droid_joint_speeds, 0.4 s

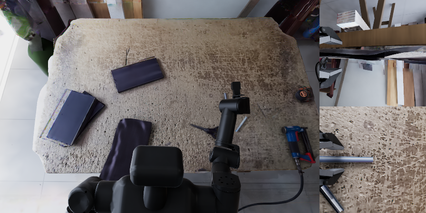R joints -33 -11 -9 -67 48 69 58, 549 -412 21, 38 4 -93, 11 -99 0, 41. L joints 71 16 -23 -97 96 -22 -64, 10 171 24, 99 -14 -7, 7 -1 100, 50. Camera 20 -13 1244, 37 2 -93, 5 -100 0

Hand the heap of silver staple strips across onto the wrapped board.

[0.01, -0.04, 0.06, 0.00, -0.17, 0.02, -0.11, 0.62, -0.28, 0.06, -0.11, -0.02, 0.06, -0.07, 0.13, 0.53]
